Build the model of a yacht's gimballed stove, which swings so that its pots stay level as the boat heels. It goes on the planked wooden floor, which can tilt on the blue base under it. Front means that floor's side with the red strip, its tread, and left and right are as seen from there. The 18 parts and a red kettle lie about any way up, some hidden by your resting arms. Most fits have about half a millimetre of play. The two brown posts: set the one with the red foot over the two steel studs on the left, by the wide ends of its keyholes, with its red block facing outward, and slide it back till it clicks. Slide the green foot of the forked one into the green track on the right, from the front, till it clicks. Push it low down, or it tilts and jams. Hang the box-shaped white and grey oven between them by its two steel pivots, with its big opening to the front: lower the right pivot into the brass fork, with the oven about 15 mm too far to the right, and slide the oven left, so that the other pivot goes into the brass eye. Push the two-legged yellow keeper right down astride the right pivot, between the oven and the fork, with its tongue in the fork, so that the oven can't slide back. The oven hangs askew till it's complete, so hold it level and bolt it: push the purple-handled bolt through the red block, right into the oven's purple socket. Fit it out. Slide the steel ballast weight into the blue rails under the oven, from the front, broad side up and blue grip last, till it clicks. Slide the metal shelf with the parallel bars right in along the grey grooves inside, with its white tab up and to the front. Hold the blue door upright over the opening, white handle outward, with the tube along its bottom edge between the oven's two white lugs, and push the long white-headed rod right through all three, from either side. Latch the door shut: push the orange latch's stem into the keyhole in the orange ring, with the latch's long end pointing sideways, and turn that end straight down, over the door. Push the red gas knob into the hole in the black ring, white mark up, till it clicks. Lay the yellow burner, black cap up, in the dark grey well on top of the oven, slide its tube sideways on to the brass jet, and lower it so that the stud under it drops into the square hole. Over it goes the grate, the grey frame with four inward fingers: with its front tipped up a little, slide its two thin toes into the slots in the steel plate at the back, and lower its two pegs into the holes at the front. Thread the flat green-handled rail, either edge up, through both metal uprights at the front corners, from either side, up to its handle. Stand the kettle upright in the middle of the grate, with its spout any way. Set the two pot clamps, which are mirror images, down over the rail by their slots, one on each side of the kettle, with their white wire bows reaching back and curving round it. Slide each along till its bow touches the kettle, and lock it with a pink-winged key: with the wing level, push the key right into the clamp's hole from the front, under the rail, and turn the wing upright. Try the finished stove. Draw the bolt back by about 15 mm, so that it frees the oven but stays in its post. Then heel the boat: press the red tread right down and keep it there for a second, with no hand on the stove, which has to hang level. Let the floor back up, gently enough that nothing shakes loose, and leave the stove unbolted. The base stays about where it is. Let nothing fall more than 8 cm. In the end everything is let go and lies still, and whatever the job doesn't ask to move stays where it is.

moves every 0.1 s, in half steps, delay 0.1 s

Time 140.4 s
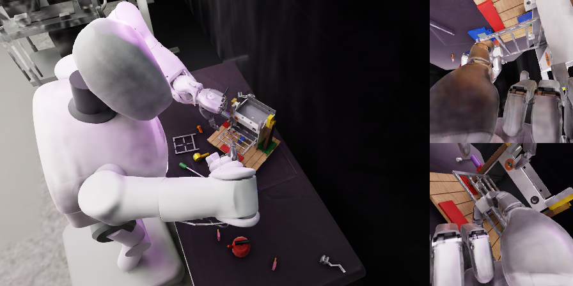C556 R513734414490502599501400502015e508645320 L508724430551582474582444488067e418647486

R502500504
R505500506
R503500506
R503500506
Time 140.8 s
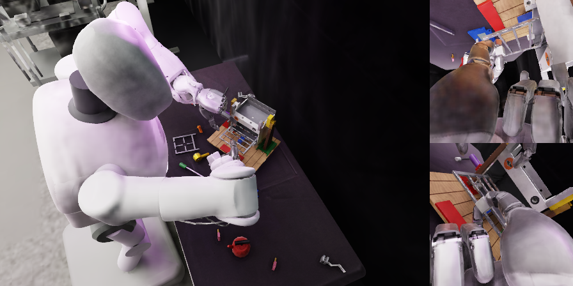C556 R514734415490502599501400503015e508645321 L508724430551582474582444488067e418647486

R502500504
hold
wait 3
R505500506
R509502511
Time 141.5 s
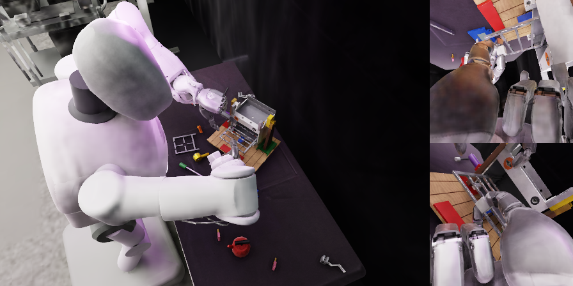C556 R515734416490502599502400503015e508645321 L508724430551582474582444488067e418647486

R507500509
R507500509
R507500509
R507500509
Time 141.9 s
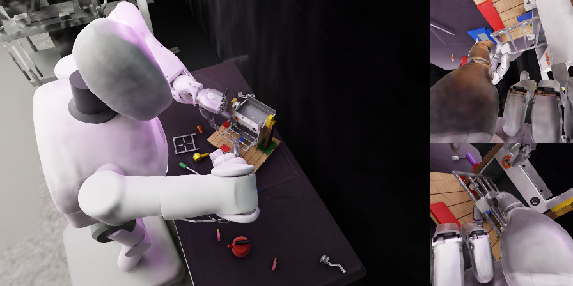C556 R517734418490502599502400503015e508646323 L508724430551582474582444488067e418647486

R507500509
R507500507
R505500506
R505500506
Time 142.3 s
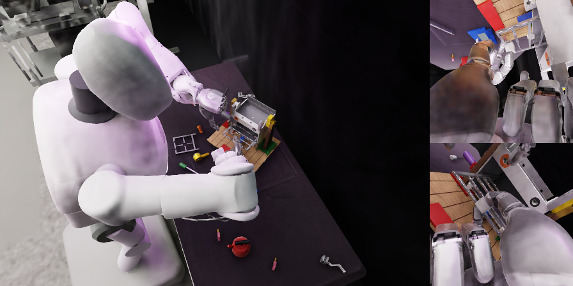C556 R518734420490502599502400502015e508646324 L508724430551582474582444488067e418647486

R505500506
R505500506
R505500506
R505500506
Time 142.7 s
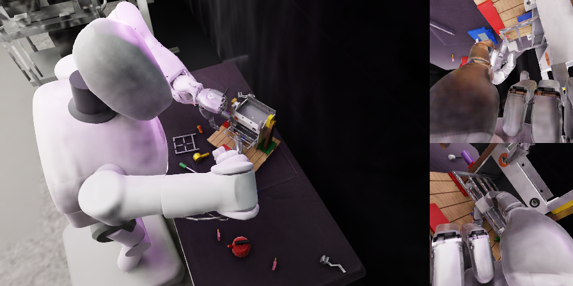C556 R519734421490502599502400502015e508647325 L508724430551582474582444488067e418647486

R505500506
R503500506
R503500506
R505500506
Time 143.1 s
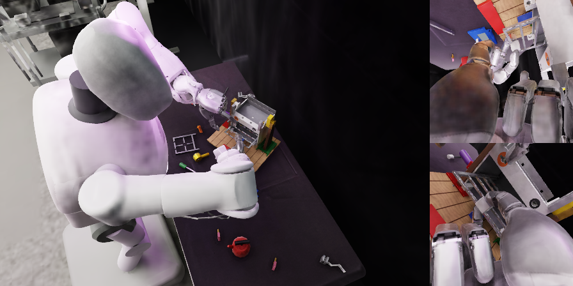C556 R520734422490502599502400502015e508647326 L508724430551582474582444488067e418647486

R505500506
R505500506
hold
hold
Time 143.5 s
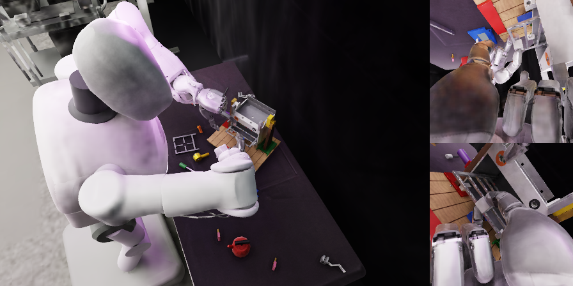C556 R521734423490502599502400502015e508647326 L508724430551582474582444488067e418647486

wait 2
R498500498500500500528
R496500496500500500528
R488498481500500500519
R485498467
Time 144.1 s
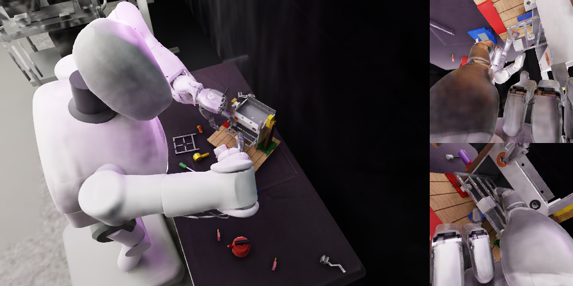C556 R520734422490502599502400502036e508647326 L508724430551582474582444488067e418647486

R489500465
R489498465
R494498480
R501500494
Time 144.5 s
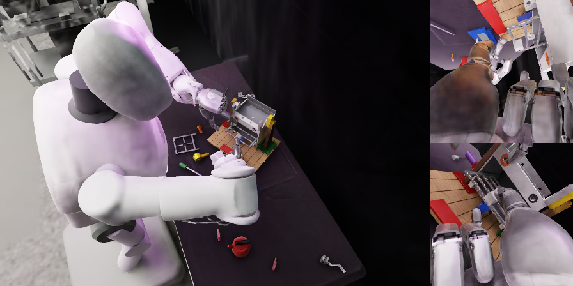C556 R517734415490502599502400502038e508645321 L508724430551582474582444488067e418647486

hold
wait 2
R494496497501504508493 L489492495
R487494495504506516493 L479486490
R477486492509512531478 L464468483
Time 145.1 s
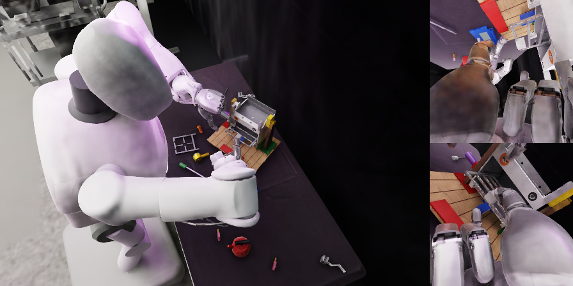C556 R516734415492501600506400502035e508645319 L506723429551582474582445487067e416647487

R467482489512518543481 L452452477
R469482489513522549490 L494444501
R471484491513522553500 L541444524
R482494498515522555500 L542460522
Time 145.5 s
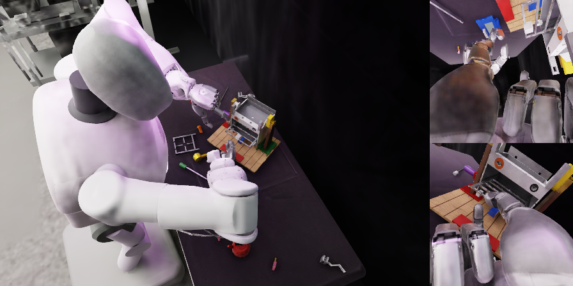C556 R510730413507492599537408490011e508648312 L503713427551582474582445488067e410643488

R494502505515522555500 L529478513
R511512511515524555500 L515492507
R522520518515524555500e495556490 L502498502
R528526523516522557491e494560499 L500500502
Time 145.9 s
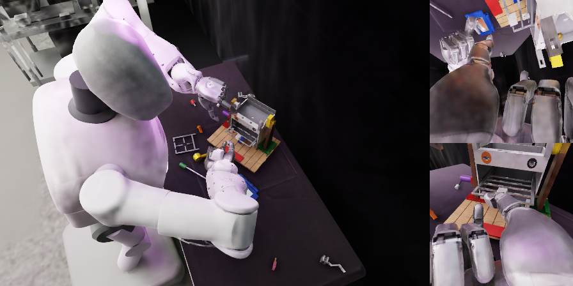C556 R510731414528488595568432471010e508656308 L508709430551582474582444488067e411641488

R533530525514522557491 L500500502
R531520531509514533500
R529508533503504512500
R521502530
